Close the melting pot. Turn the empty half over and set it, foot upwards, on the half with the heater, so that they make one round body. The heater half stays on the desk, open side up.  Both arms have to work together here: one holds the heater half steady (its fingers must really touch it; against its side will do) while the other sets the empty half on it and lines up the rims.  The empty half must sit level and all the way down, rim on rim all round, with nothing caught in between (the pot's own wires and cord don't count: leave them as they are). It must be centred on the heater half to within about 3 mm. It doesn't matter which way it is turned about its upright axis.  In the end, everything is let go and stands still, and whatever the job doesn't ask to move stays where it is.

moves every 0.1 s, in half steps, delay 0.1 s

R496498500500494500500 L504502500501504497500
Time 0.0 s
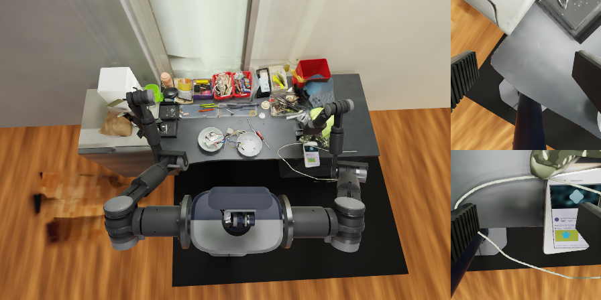C572 R616811365500600497600500499075e641778312 L409798366500600495575503566073e431773322

R486498497497488503500 L506504500500506496500
R473496498496474506500 L515508500501514491500
R464492497495462509500 L524512501503522486500
R454490497493450509500 L531516502505528481500
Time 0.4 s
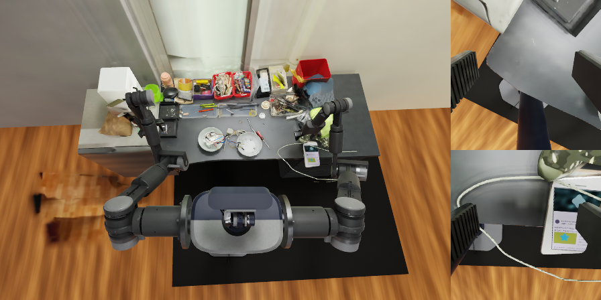C572 R613810365498600495599502516075e641775314 L412799366507600496582497557073e431773322

R445490499494440511500e504472524 L538520504507534475500
R442490500495436515500e504472524 L544522502510538472500
R447492498495436513500 L546524501514542471500e484522481
R445494499495436515500 L544524502517542472500e478528477
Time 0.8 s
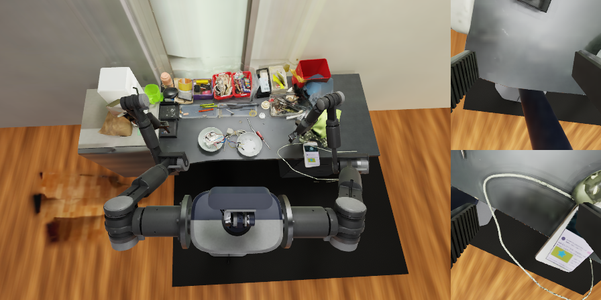C572 R603809365494599490583511555075e641771318 L422802367524597499592478533073e431776320

R444496499498434516500 L537526500519540473500
R445498499499436518493 L539526501521540472500
R447500498497436519493 L537526500521540472500
R449502497499436520488 L534526499525538472500
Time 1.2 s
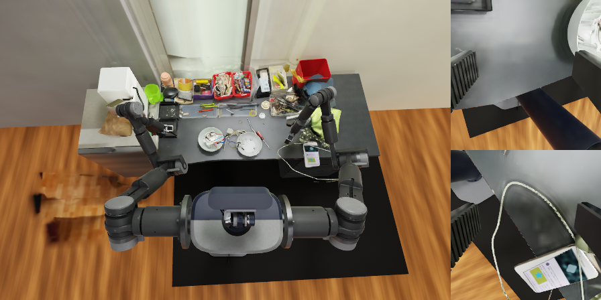C572 R592808366489598484544519588070e639767322 L432807368545589502589455496073e428781314

R449502497500438522494 L532526500528536473500e469534461
R453504496500438522490 L532528498528534473493e466536458
R454506497500438522493 L527528498531534475493
R455510497501438523489 L525528498533532476492
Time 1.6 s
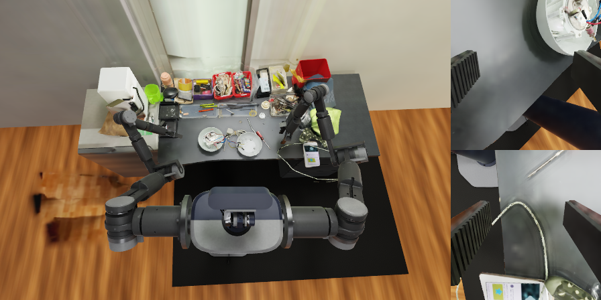C572 R583809366484596479494521598056e637764325 L440811369564576506572443459069e423787307

R457510496504438524494 L525528498533528476500
R462512496504440524492 L525528498535526475500
R462512496504440526500 L523528497538526476500e467526455
R465512495504440526495 L521528498538524476500e465524456
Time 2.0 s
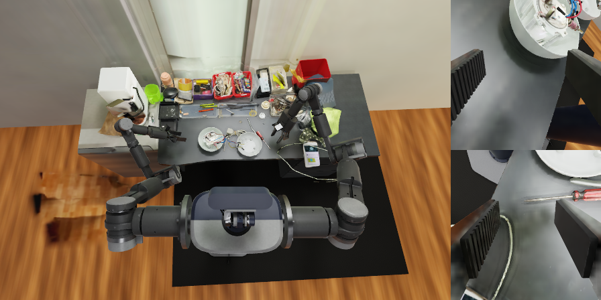C572 R574812366478594472440510579043e634762328 L448816370581557510544450425064e419793298

R468514496505440528500 L516530498540522477500
R468516496508440529500 L516528498542520476500
R472516494508442529500 L516528498542518476500
R476516495506444530500 L513526499539514480500
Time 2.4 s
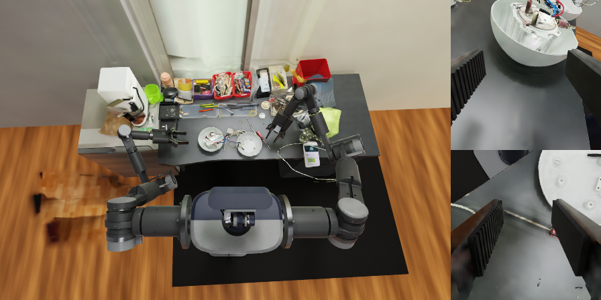C572 R569815366474591467413493548041e632760329 L452820370591540511524471408064e414797291

R479516496508446529500 L510526498536510481500
R483514496506456526500 L508520499528506484500
R485510495505466522500 L506516498523504488500
R489506494503478514500 L502510499516502491500
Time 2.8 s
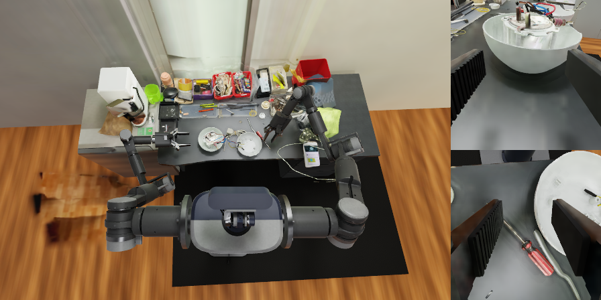C572 R566819366471588462404473511041e630760330 L455824370596524513514495401064e412798289

R491504495502486510500 L500508500507502495500
R492502497500494506500 L498504501
R494500496 Le491502495
R494498496
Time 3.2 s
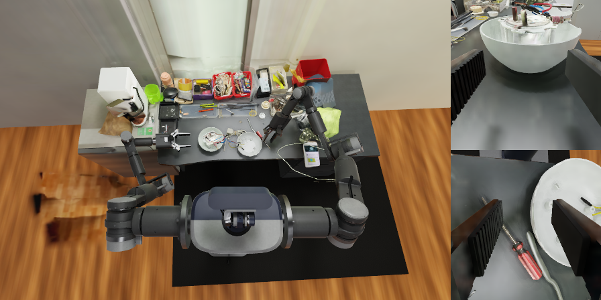C572 R565820366469587461405468502041e630760330 L456825370597520513513500401064e410798288

R494498496 L497504499
R494498496
R497500497
hold
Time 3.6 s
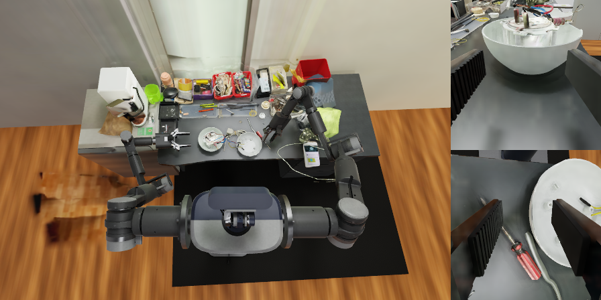C572 R565819366469587461406467502041e630760330 L455825370597520513513500401064e410798288

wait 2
R495506493 L508502499
R490514487 L514502498
R483534485 L527504498
R479550487498498501500 L537506496
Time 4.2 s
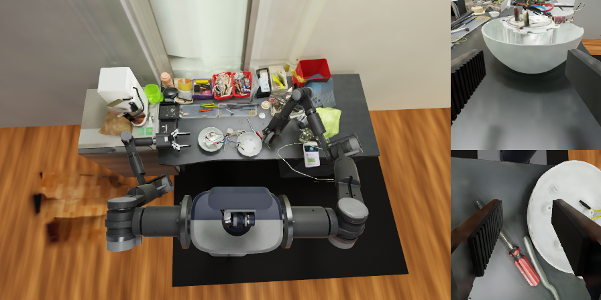C572 R563822365468587461406467502041e629761329 L456825370597521513514500401064e410798288

R480550489498498501486 L536506494
R482544492498500501486 L533506495
R486534497498500501488e496498502 L524502496
R490526497e500492504 L519500499e498506486
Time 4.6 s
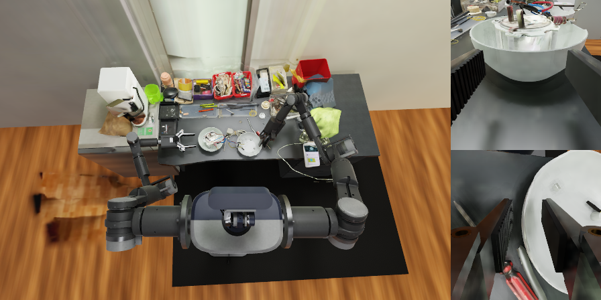C572 R559832363468586460406466502024e627765328 L463826369597521513513500401064e415799286

R499516498 L511500500e490506487
R497506499 L505504496
hold
hold
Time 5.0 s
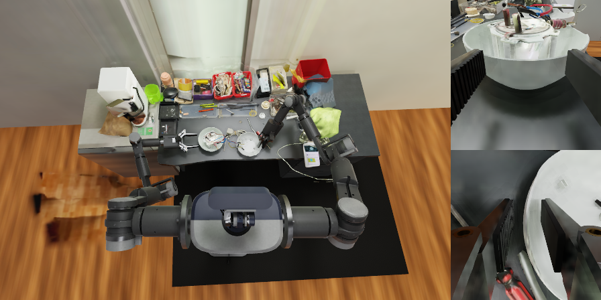C572 R558835363468586460406466502023e626764328 L466826369597520513513500401064e415800285

hold
hold
R500500500500498500477
R500500500500498500477
R500500500500500500490
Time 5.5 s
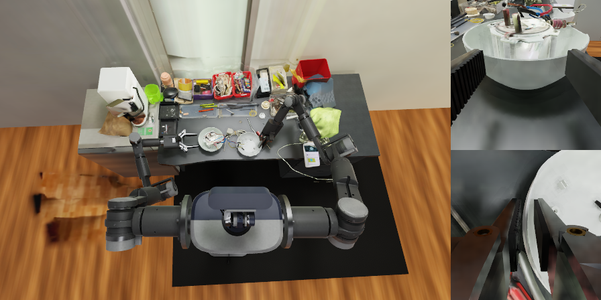C572 R557834363468586460406465501003e626764328 L466826369597520513513500401064e415800285

hold
hold
hold
R500490500
R501478502
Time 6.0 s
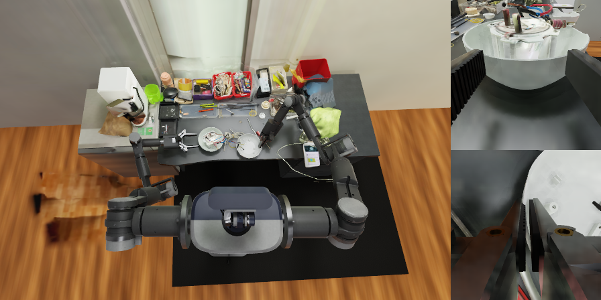C572 R557834362468586459406466501003e626764328 L466826369597520513513500401064e415800285

R493456503500504500498
R486436503500506500498
R468420507494528500498 Le487504490
R454412510488552503498 Le485504489
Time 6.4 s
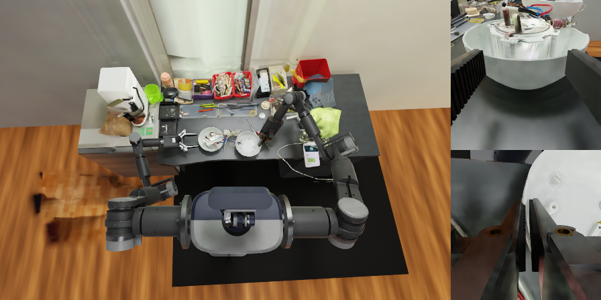C572 R554824362466585460406467508003e626762329 L466826369597520513513500401064e414800284

R444418510484556504498 L501504497
R437426510479558506498 L506502500
R430432509477556507498 L509502501
R429440507475554508498 L510500503
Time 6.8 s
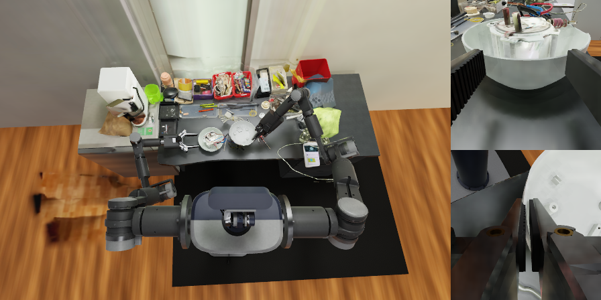C572 R541805365446578469424471558003e626766327 L467827369597520513513500401064e413800283

R426446509471554509498 L510500503
R426450509470552510498 L511500500e491504489
R424454505466550512498 L506500500e487504488
R424456505465548514498 L501504497
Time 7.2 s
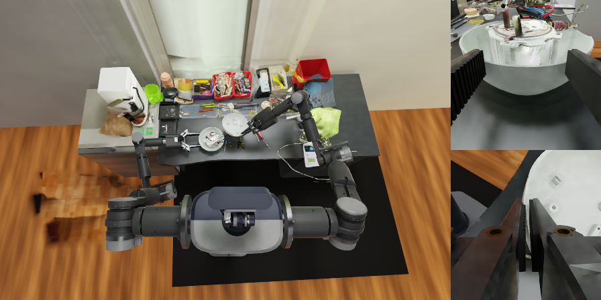C572 R525794368429567479458485590003e621772323 L470826369597520513513500401064e413800283

R424462505463546515498
R426466504461544516498
R428470503459542517498
R430472503458540519498
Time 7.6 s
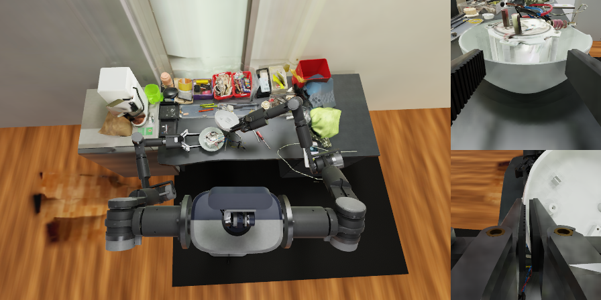C572 R508785370416553488493511599003e613780317 L469827370597520513513500401064e412800282

R432474502455538523498 Le487502490
R435478500455536523498 Le485502491
R437482500453534523498 L498502496
R439484499452532524498
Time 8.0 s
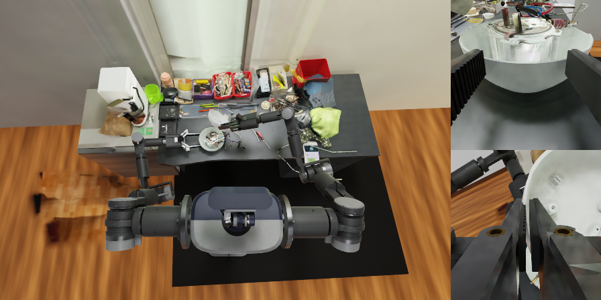C572 R496780371407538498515541590003e604787308 L469827370597520513513500401064e410800282

R444488499449530527498
R445490499449526529498
R449496497449524529498
R454498497448522532498
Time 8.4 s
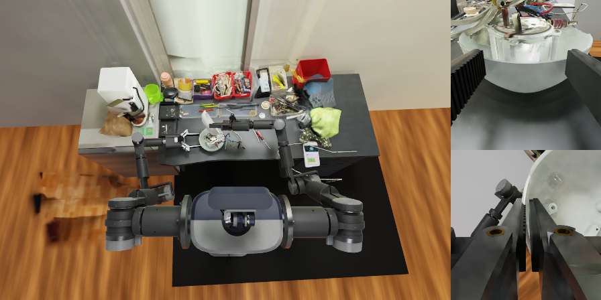C572 R483778372402517510520578560003e590794293 L469827370597520513513500401064e410800282

R460504497447518535498 Le491502493
R462508496447516535498e472514436 Le488502492
R467516498448514536498e483514442 L499502498
R474530493450510536498 L499502498
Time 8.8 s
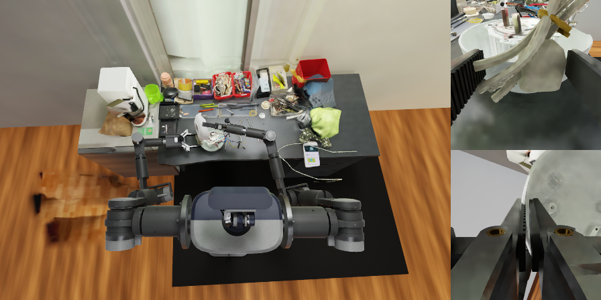C572 R476777373402499520505596528003e581797280 L469827370597520513513500401064e409801281

R481540495456508531498
R483542496464504528498e490504470
R490538497480502515498e517508493
R495532493
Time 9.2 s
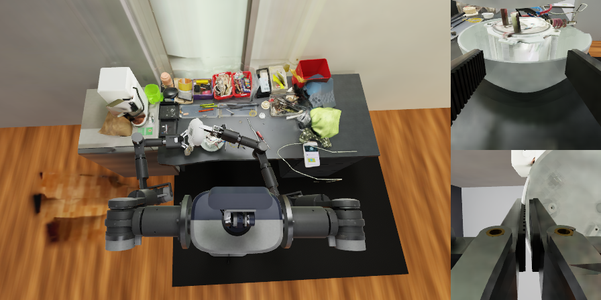C572 R472784372405484527483599499003e577798272 L469827369597520513513500401064e409801281

R499520498
R500510500
Re523506510
Re525506509
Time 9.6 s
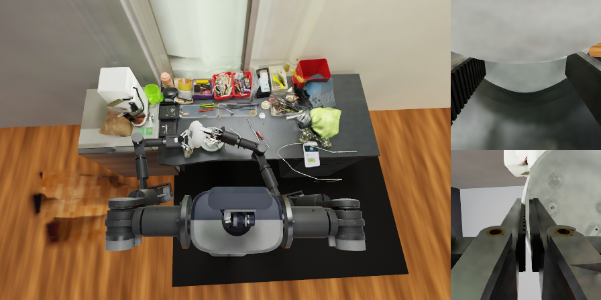C572 R472787372405484528483598498003e579798272 L469827369597520513513500401064e409801281

hold
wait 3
R499504498498500501509
R499508498
R501518497 L501500502
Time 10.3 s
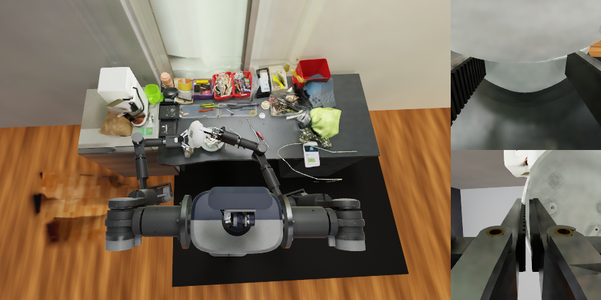C572 R472789372405485527483599498003e582799273 L469827369597520513513500401064e409801281

R502524495e524506505 L503500501
R510524498500500496500e538508508
R516528498501498493500
R532528504503500490500
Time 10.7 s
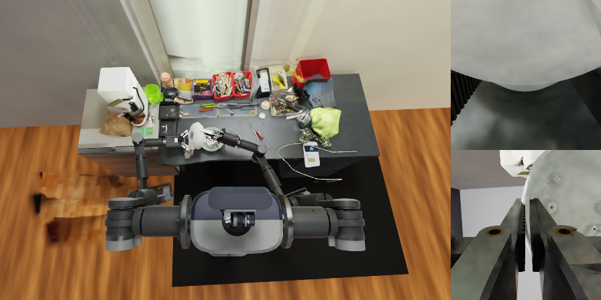C572 R473792371405485527484599497004e587800274 L469827369597521513513500401064e409801281

R544532508501500487500 L503498501
R555538508502500484509e562510509
R559544508504500483500e564508508
R557550507505500481509
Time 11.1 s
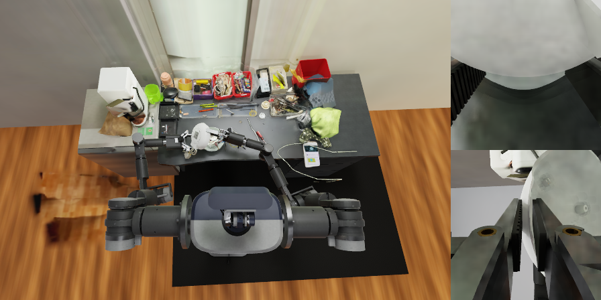C572 R483798372404494526493600498010e596802275 L470828369597521513513499401064e408801281

R556554510505500481509 Le491502493
R551554509505500485509 Le491502493
R549552508504502488509 L499502498
R532536504501500493509 L502500499
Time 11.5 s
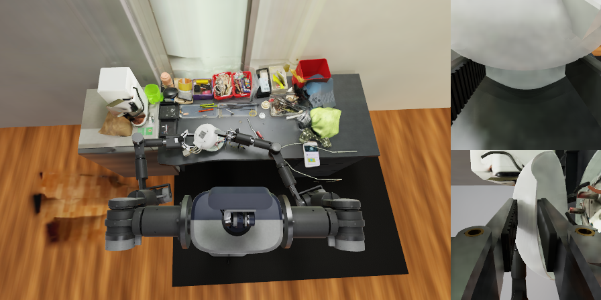C572 R492807374404503526503600500017e604802276 L469828370597521513514499401064e407801281

R519522503
R510510503501500497509
R504504500
hold
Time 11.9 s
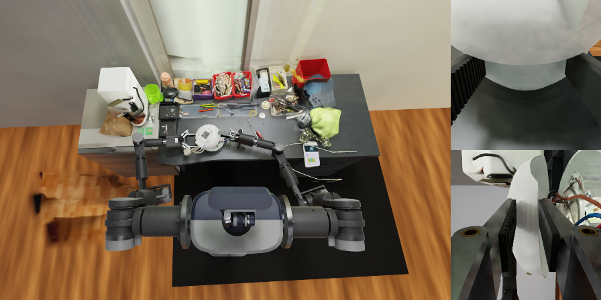C572 R496812375404506526506600501019e607802277 L470828369597521513514499401064e407801281

hold
hold
R504504500
R507506501
R513510501499502498500
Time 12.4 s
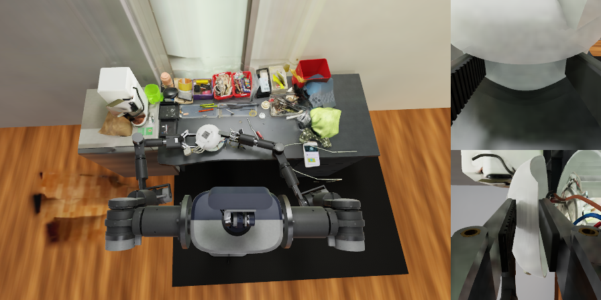C572 R497812375404506526506600501019e608802276 L470828369597521513514500401064e407801281

R518512501
R520514501501500497500
R520514501
R518514501500500496500 L501500502
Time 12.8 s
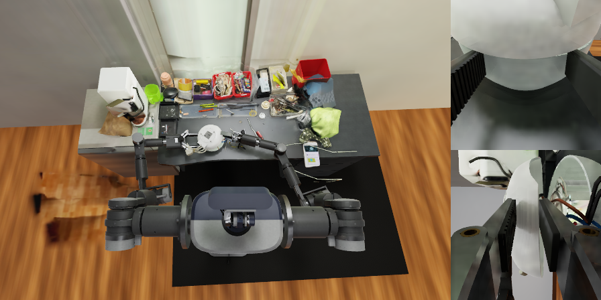C572 R500815375404507527508600501019e609802276 L470828369597521513514500401064e407801281

R516516502 L503500501
R514516503501500493500 L504500500
R512518502503500490500 L504500500
R512520502503500490514
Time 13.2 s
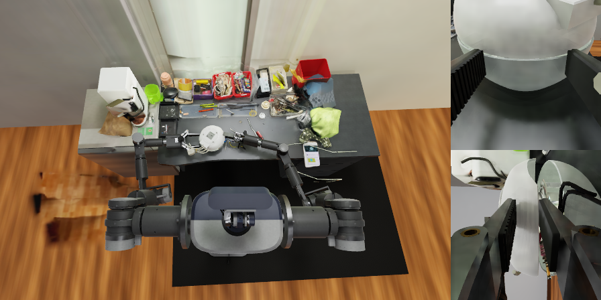C572 R504820376405513528513599501019e612802276 L470827370597521513514499401064e407801281

R510520503500500489500
R513516501501500491496
R516512502501500493495 L502500499
R519510503500500494495
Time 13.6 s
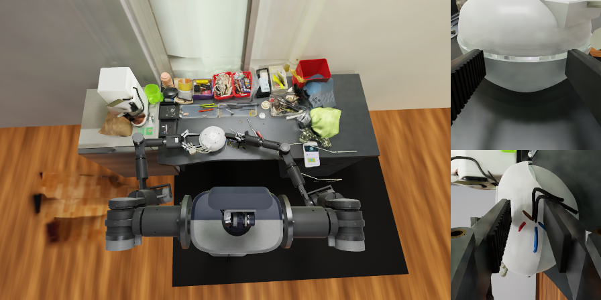C572 R506823376406518528520598502024e615802276 L470827370597521513514499401064e408801281

R520506502501500493500
R516502502
R509500501
R504500500 Le491502495
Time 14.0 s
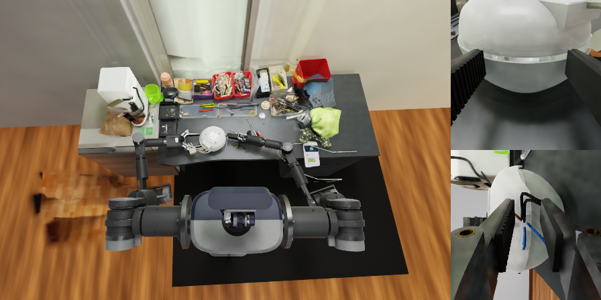C572 R510825376407522528524597503022e618802277 L470827370597521513514499401064e408801281

Le491502495
hold
hold
hold
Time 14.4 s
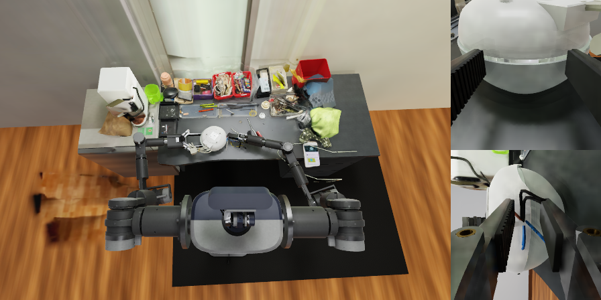C572 R510825376407522528524597503022e619802277 L471827370597520513513500401064e407801281

R499500507
R499502513 L501500502
R494500517
R488500518 L503500501
R487498510
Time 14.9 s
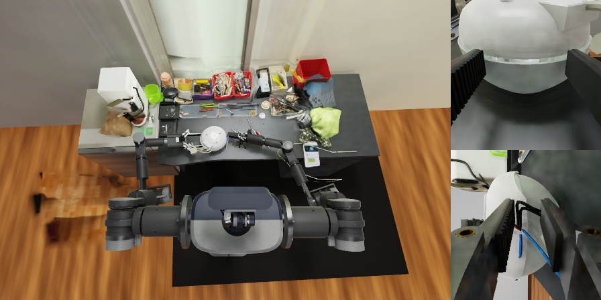C572 R510825380407523528524597503022e618801279 L471827370597520513513500401064e407801281

R487498501
R488500496
R485500495
R488498496
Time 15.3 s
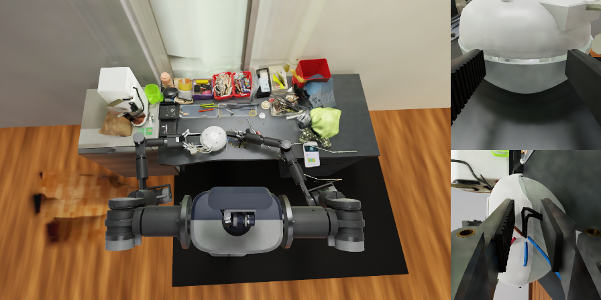C572 R508825380407522528524597503022e616801280 L471827370597520513513500401064e407801281

R492498497
hold
hold
hold
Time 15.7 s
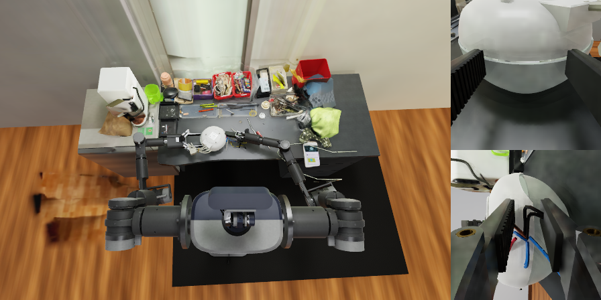C572 R506825379407522528524597503022e615801280 L471827370597520513513500401064e407801281

hold
R497500497
R494500496 L502500499
R495500498
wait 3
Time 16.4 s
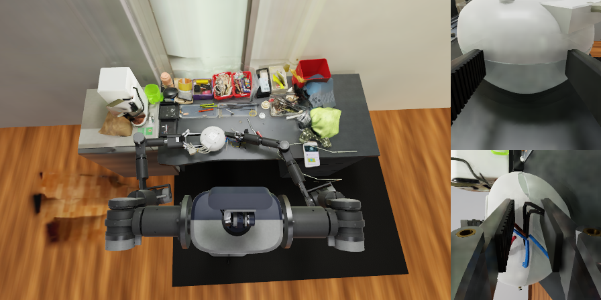C572 R506825379407522528524597503022e615801279 L471827370597520513513500401064e407801281

R507500501 L496500500
R512500502 L489500500
R525492503500500500506 L478498498
R536484503500500500506 L467496498
R544474502500500500538 L456494503501498502508
R546464496500500500535 L448492506501498502508
